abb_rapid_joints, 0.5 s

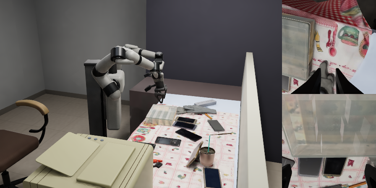R joints -131 41 -112 -108 4 -26 -51, 378 -71 156, 19 -3 -98, 23 97 2, 88. L joints -80 77 -64 -115 -9 -65 -66, 354 165 169, -2 -21 -98, 8 97 -21, 17. Torso joints 520. Base. Camera 269 -1808 829, -2 94 -34, 100 2 0
T_ROB_R: MoveAbsJ [-130.7,41.3,-111.6,-108.5,4.1,-26.2,-50.5], vmax, fine, tool0;
T_ROB_R: g_MoveTo 88.4;
T_ROB_L: MoveAbsJ [-79.7,77.0,-64.0,-115.4,-8.9,-65.4,-65.8], vmax, fine, tool0;
T_ROB_L: g_MoveTo 17.3;
Set_torso [520.0];
Set_base [0.0,0.0,0.0];

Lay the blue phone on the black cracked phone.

T_ROB_R: MoveAbsJ [-126.5,40.9,-110.4,-101.1,3.9,-30.7,-51.8], vmax, fine, tool0;
T_ROB_R: g_MoveTo 89.9;
T_ROB_L: g_MoveTo 18.2;
Set_base [-0.1,-0.1,0.0];
